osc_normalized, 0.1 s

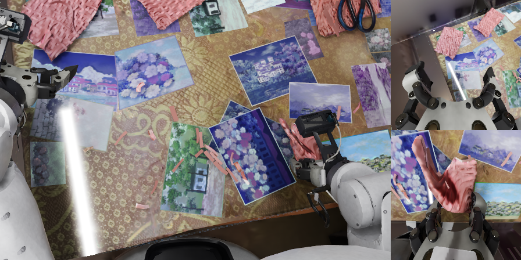R 294 -181 38, 42 2 -91, 20 -98 7, 64. L 450 351 188, 76 -20 -61, -25 -97 1, 121. Camera 160 210 864, 23 -17 -96, -5 -98 17

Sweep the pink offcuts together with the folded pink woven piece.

[0.041, -0.076, -0.002, -0.006, 0.000, -0.025, 0.05, 0.000, 0.000, 0.000, 0.000, 0.000, 0.000, -1.00]
